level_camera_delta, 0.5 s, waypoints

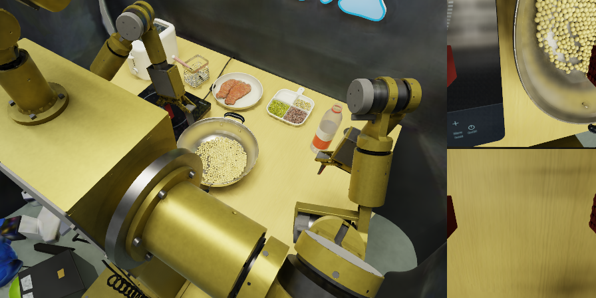R 314 716 407, -4 100 6, 84 7 -54, 83. L -142 736 646, 20 96 -21, 81 -28 -52, 83. Camera 863, 0 81 58, 100 0 0

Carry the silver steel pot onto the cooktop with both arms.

R293523577516497545500
